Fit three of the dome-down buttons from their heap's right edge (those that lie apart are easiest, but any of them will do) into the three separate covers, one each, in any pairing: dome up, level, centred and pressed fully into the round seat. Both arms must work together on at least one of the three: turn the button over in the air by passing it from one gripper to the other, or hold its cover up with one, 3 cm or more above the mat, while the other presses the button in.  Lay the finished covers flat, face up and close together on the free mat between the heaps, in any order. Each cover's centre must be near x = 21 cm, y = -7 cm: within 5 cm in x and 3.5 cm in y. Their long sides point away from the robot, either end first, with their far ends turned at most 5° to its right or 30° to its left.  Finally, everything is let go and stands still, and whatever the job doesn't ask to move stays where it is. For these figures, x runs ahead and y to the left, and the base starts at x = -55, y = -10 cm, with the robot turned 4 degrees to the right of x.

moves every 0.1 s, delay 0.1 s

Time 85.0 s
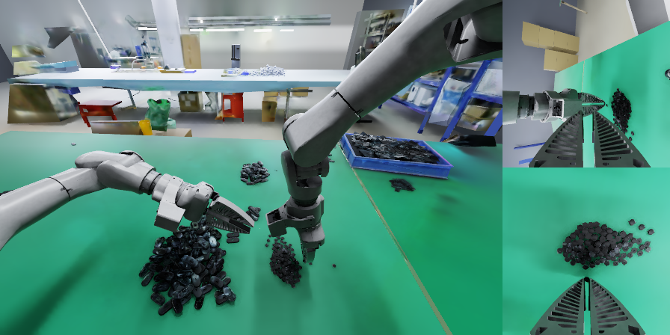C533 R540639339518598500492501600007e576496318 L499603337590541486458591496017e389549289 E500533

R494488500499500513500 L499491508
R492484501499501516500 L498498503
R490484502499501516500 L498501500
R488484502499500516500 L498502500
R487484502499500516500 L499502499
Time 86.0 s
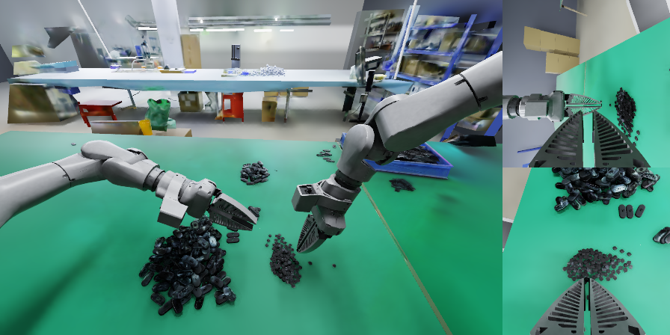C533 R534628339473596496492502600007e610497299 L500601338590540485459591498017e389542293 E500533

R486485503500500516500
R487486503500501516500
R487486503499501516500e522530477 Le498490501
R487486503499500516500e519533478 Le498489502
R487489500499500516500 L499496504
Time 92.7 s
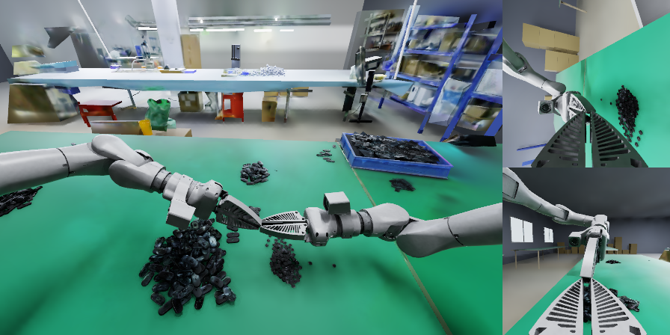C533 R504604340400501494494500600011e617553288 L504603340590541487458591498007e390530297 E500533

hold
R503502501 L498499498
R507503501 L496498498
R508503501500500497500 L493498499498499502500
R507502501500500493500 L492499500496497503500
R510503503501500486500 L487501504492494507500
R514502505502500482500 L483502509489490509500
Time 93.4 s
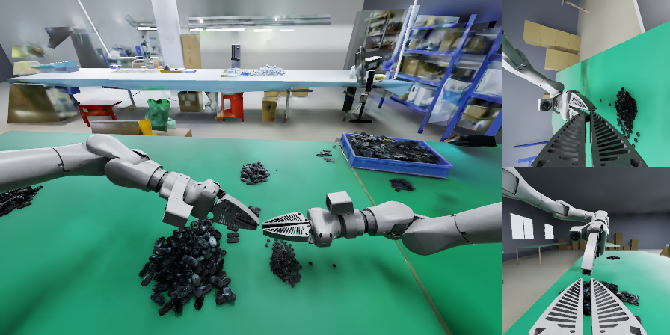C533 R507606339401508493493501600012e620549286 L502602339590542487456590491007e389528296 E500533

R518501509503500480500 L481503515489489510500
R519502509503500480500 L481505516489489510500
R519503509504501480500e512473482 L483507517490489511500
R519504508504501480500e510477483 L484508517490489511500
R519506508503501480500 L485509516490488510500
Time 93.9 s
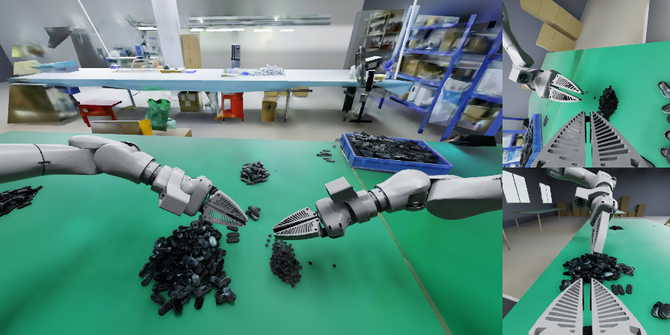C533 R514610339408538492491501600012e626534281 L495604344584554492447578466007e387522294 E500533

R519508507503500480500 L486510516490488510500
R518509506503500480508 L487512515489488510500
R518509506503500479508 L488512515489487510500
R518510506503500479500 L488513514490487511500
R518511505503500479500 L488513514490487511500
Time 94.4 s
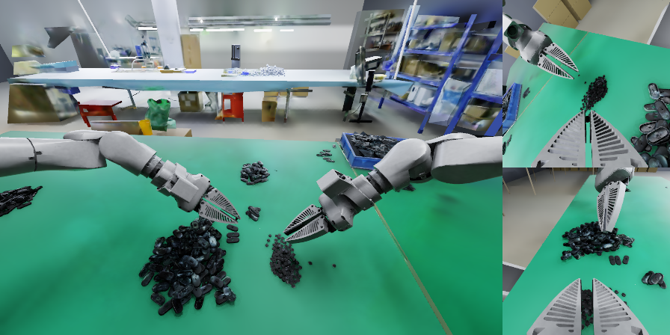C533 R523616340429570493492501600018e627522279 L488610351574568498446556437007e386518292 E500533

R518513504503500479500 L489513514490487510500
R518514503503499479500 L489514514490487510500
R517514503502499479500 L490515513491487510500
R516513503502499479500 L491515513491487511500
R517515502502499479500 L492515512491487511500
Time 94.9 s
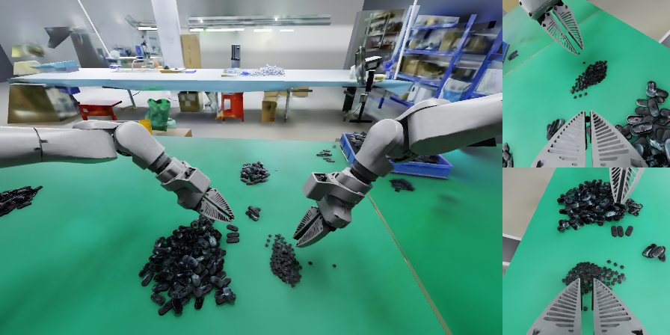C533 R531622341458591495491501600019e621510289 L483618358561580501456534417007e388515294 E500533

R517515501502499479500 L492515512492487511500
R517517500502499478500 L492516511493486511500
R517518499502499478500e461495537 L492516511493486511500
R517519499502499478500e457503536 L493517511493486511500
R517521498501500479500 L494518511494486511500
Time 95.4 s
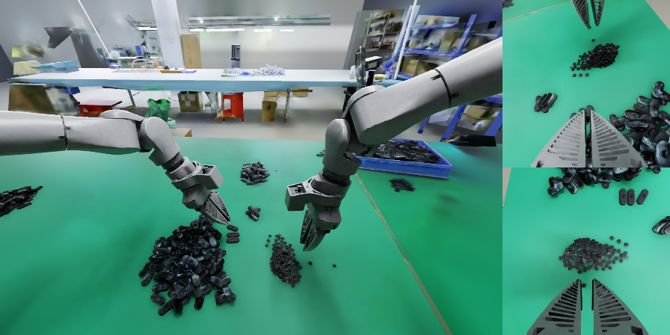C533 R538629342492600499491501600019e604502306 L479626363544590501474514404007e393512300 E500533

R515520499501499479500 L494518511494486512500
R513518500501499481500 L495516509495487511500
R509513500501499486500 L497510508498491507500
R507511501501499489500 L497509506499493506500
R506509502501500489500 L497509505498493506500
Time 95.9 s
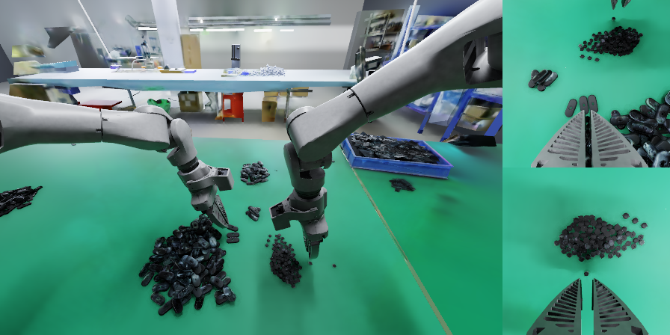C533 R543637341521598500490502600019e582506319 L477633366529596501494503400007e402511309 E500533

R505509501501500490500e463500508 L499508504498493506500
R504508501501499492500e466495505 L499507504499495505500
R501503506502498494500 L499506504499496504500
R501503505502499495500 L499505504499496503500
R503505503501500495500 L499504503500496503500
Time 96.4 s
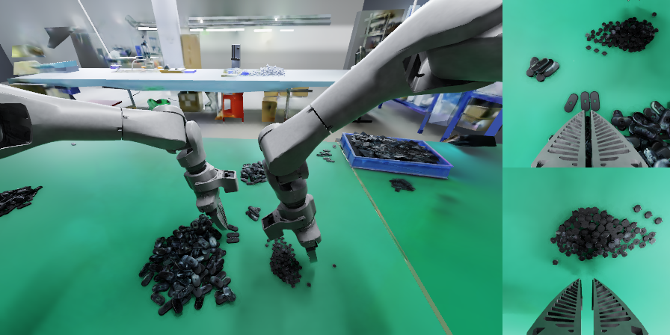C533 R544640341534594501490503599019e568508322 L477637367521598500504500400007e407511313 E500533

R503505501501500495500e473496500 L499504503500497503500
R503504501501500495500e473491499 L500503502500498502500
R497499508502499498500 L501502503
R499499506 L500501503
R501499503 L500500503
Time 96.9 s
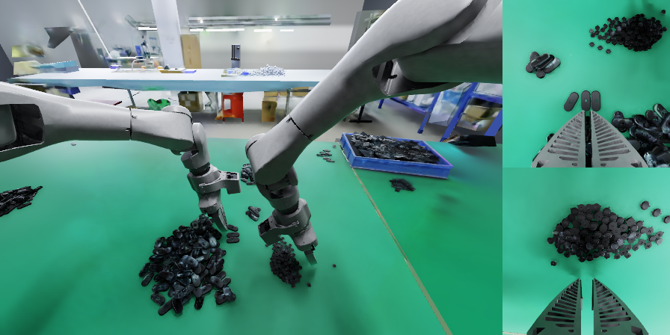C533 R545642341540592501490503599019e559507323 L477638367517598501508499400007e410512315 E500533

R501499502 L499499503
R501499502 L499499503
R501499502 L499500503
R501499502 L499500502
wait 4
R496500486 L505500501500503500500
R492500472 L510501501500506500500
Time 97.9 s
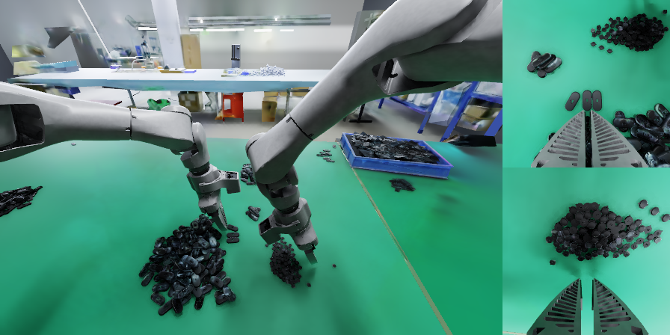C533 R545642342540591502490502600019e559507323 L476638368517598501508499400007e410512315 E500533

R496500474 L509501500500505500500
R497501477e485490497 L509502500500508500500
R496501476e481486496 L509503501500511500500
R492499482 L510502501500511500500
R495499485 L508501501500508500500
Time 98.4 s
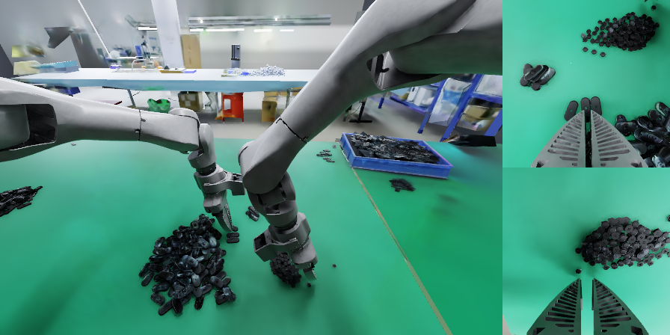C533 R542642328540592501492502600019e554504322 L481640368517599499494500400007e414512317 E500533

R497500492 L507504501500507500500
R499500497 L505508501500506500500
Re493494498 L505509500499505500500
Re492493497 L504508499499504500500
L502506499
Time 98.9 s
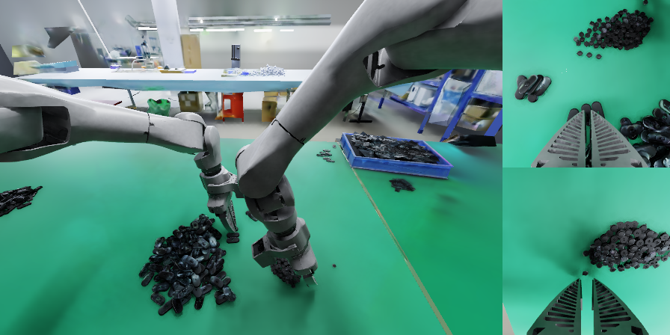C533 R541642326540592502491502600019e552503321 L483642368517599497484500401007e417513319 E500533

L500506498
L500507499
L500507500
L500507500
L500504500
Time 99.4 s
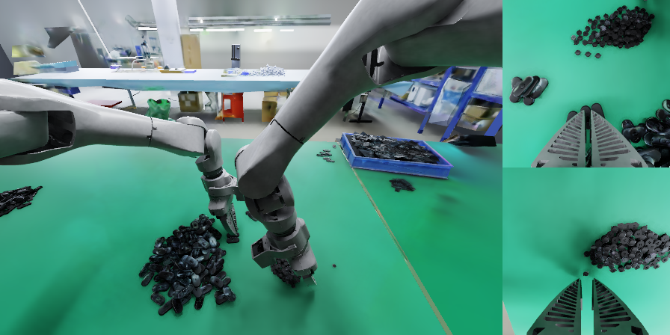C533 R540642325540592502491502600019e551502321 L484645368517599496482499402007e418515319 E500533

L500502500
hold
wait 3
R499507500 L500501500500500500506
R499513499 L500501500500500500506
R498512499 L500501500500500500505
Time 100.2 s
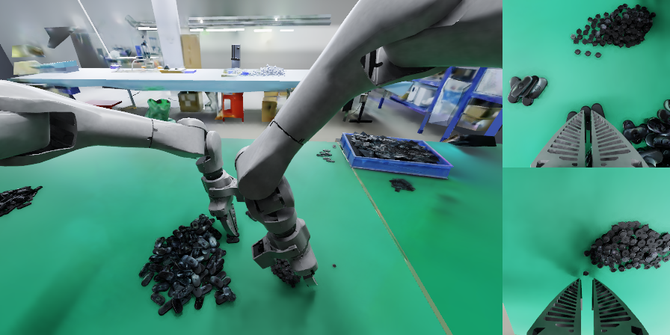C533 R541643326541591502491502600019e551502321 L484645368517599496482499402010e418515319 E500533

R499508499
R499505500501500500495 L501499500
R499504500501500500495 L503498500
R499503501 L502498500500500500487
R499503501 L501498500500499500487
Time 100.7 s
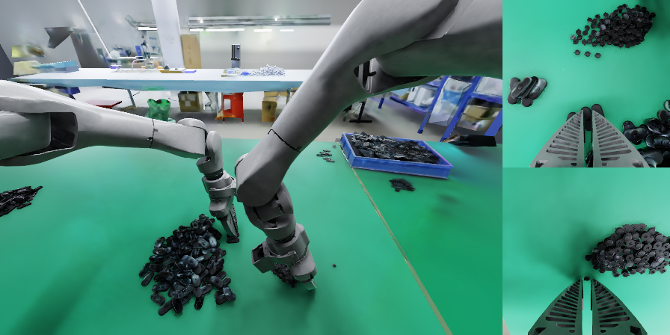C533 R541646325541591502490502600014e550505321 L484645368517599496482499402012e419515319 E500533

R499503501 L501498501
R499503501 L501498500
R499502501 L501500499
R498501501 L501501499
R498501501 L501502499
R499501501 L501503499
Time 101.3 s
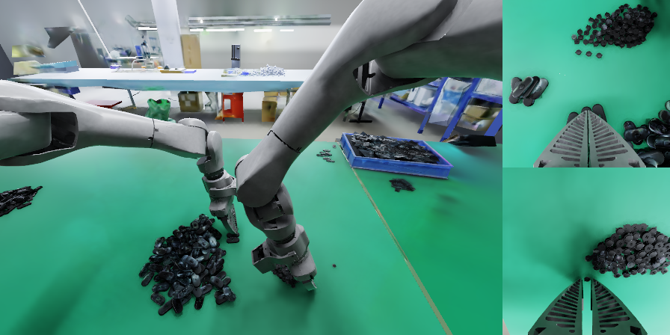C533 R541646325541591502491502600014e550505321 L484645368517599497482500402000e419515319 E500533

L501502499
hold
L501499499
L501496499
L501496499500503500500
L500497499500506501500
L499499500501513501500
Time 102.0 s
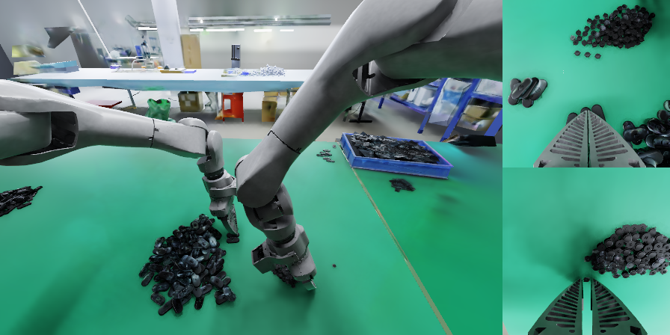C533 R541646325541591502490502600014e550505321 L485645368517599496481500402000e419515320 E500533

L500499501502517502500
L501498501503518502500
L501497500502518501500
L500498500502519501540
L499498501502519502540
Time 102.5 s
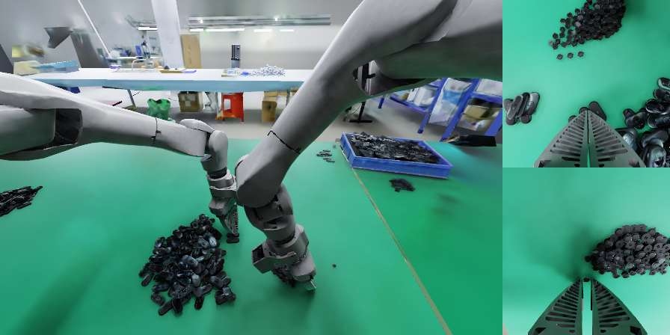C533 R541646325541591502490502600014e550505321 L484645367512599495452502412006e421513320 E500533

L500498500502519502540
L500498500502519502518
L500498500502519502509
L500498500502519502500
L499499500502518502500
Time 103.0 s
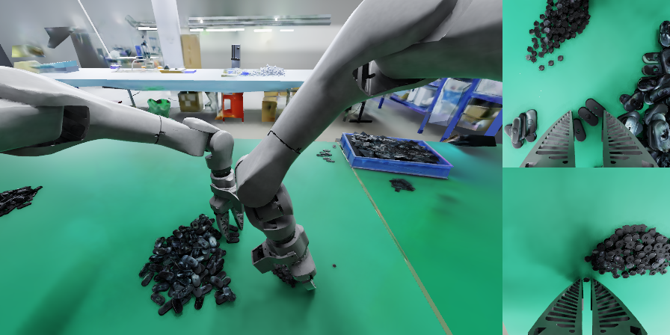C533 R541646325541591502490502600014e550505321 L483645367507600496426503433051e424512321 E500533

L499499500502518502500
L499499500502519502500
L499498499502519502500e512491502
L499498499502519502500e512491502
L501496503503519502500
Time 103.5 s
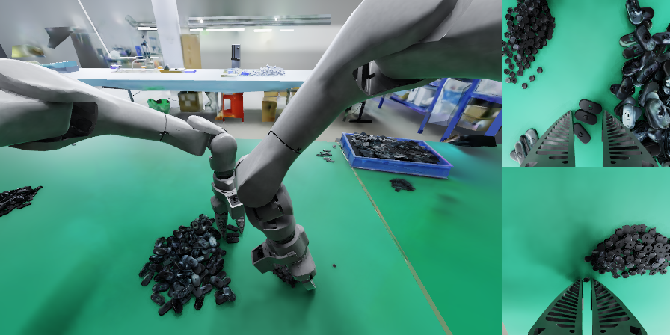C533 R541646325541591502490502600014e550505321 L482645366502600498408501460051e428511322 E500533

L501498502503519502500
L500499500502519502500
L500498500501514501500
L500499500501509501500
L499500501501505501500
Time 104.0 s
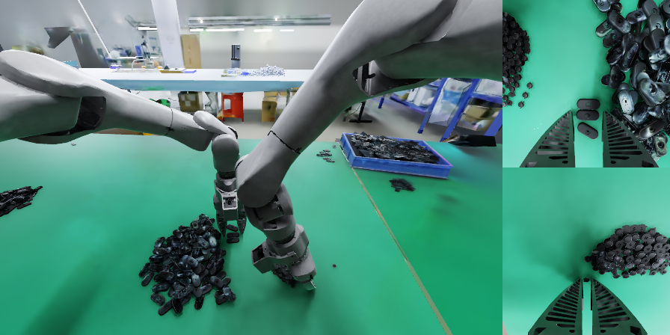C533 R541646325541591502490502600014e550505321 L482644367500600501401500488051e432509323 E500533

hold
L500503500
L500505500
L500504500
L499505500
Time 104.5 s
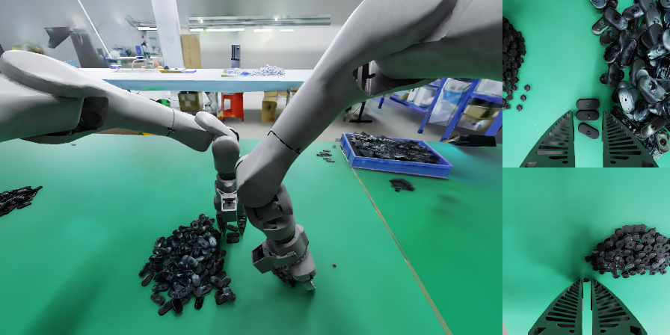C533 R541646325541591502490502600014e550505321 L482645367499600502400499492051e433509323 E500533

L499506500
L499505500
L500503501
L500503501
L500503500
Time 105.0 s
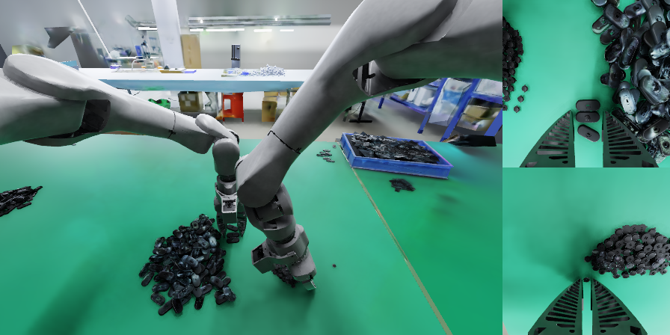C533 R541646325541591502490502600014e550505321 L482647367499600502400499492051e433510323 E500533

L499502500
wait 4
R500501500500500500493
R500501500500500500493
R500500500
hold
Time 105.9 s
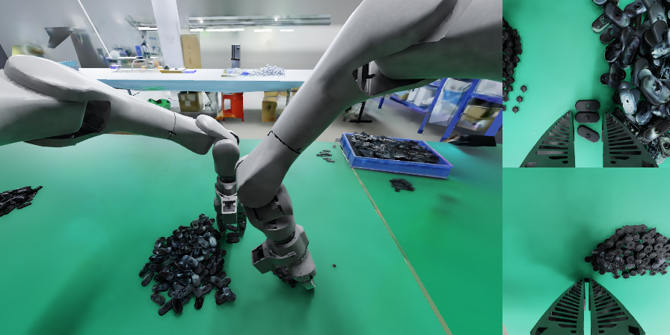C533 R541647325541591502490502600007e550505321 L482647367499600502400499492051e433511323 E500533

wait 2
R500496501
R500492501
R500493501
R502496501
R502498500
R502498500
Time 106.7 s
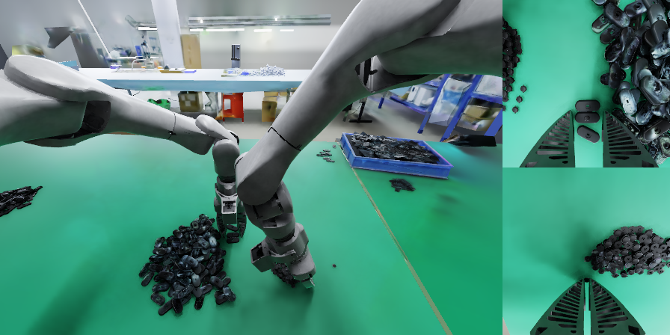C533 R540645325540592502490502600007e550504321 L482647367499600502400499492051e433511323 E500533

R502498501
R502498501
R502498501
R501499501
hold
hold
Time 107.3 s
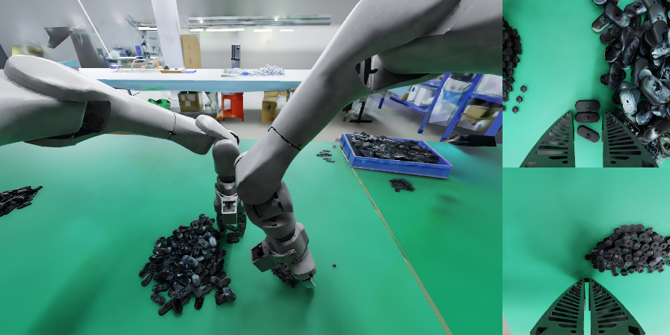C533 R540645325541591502491502600007e551504321 L482647367499600502400499492051e433511323 E500533

hold
R502497501500500502500 L500500500500500500495
R503494501500500505500 L500500500500500500495
R502490502499500510500 L500500501500500500492
R503487505499500513500 L500500501500500500492
R503485505499501515500 L500497501500500500492
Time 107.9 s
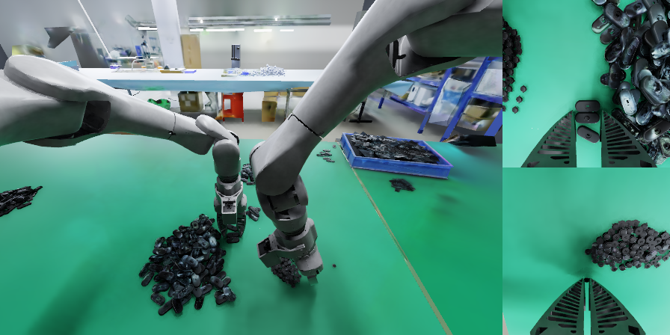C533 R542642325533594502489502599007e560499320 L482647367499600502400499492043e433510323 E500533

R502484505499501515500 L500495500500500500492
R500484506499501516500 L500492500499497500495
R499485508499502516500 L501491499497493501495
R498485509498502516500 L504488500496487502506
R497485510499501516500 L506486499495483503500
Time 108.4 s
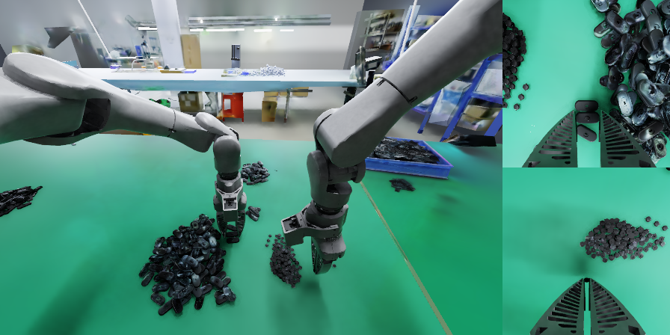C533 R544635329509600500490501599007e588490311 L482645366498600499401497485040e434510323 E500533

R495485511499501516500e551503469 L508487497495481503500
R495485511499501516500e547509468 L509488496495481503500e519492501
R496486511499501516500 L511491494495481502500e520491501
R494485513499501516500 L512489498497481503500
R494484515499501516500 L512492496497481503500
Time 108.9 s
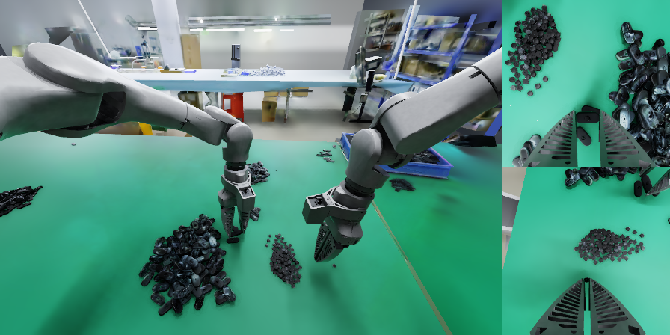C533 R545628333483599497490501599007e611492295 L486640363495599488412490454040e440507324 E500533

R495485516500501515500e533528470 L513494494497480502500
R495486516500501515500e531535471 L514496492498480502500
R495488513499502516500 L514498490498480502500e514489498
R496490512498501516500 L514498490499480502500e514488498
R497490513499500515500 L514497495501481502500
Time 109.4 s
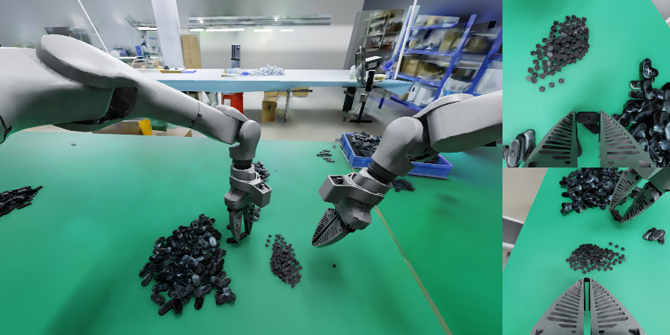C533 R543621340459591496491500600007e624504282 L492638359496598482434484426040e445505324 E500533

R499494510499500512500e510531487 L514499492501481502500
R499496507499501508500e508528491 L513501491501480502500
R499501501498501504500 L513502491502480502500
R500503498 L513503491503481502500
R499502498 L512505490503481502500
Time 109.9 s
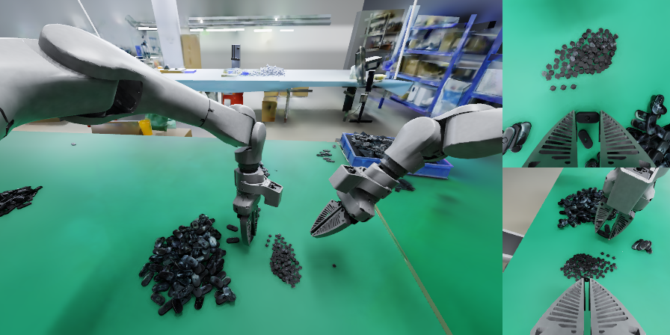C533 R543618345446584496492500600007e627514278 L498639356499599485464486408040e448503323 E500533

L511507490503481502500
L509509490504481502500
Re501505498 L507510490504482502500
Re502505497 L503508491502488502500
R501503498 L501508493501491502500
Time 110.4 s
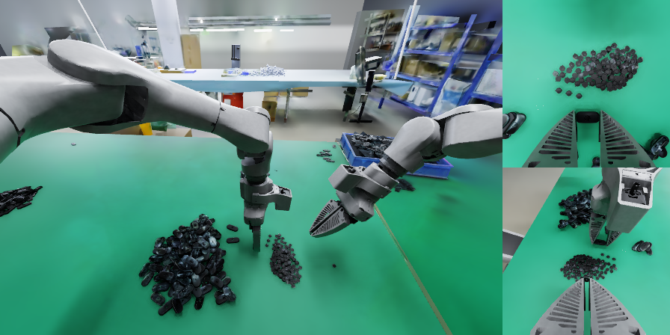C533 R542618345446584495491500600007e627514278 L503642354500600493496493400040e447506324 E500533

L503507494502490501500
L502508494502490501500
L500508494501492501500e504502501
L501507494501493501500e507497500
L505502503504493500500
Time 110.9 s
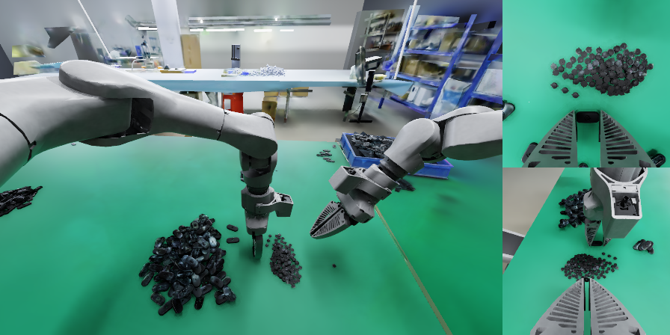C533 R542618344446584495491500600007e627515278 L503646351498600496512497401040e448511325 E500533

L504502501502496500500
L499505497e508494499
L500503498e508491499
L504498502
L504498501
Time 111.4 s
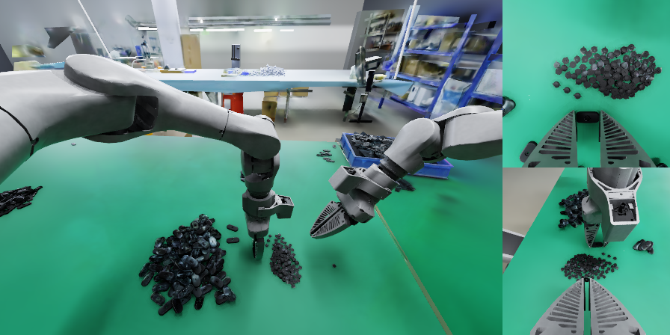C533 R542618344446584495491500600007e627515278 L504647352497600499516499401040e450509324 E500533

L503499500
L503499500
L503499500
L503499499
L502500499
hold
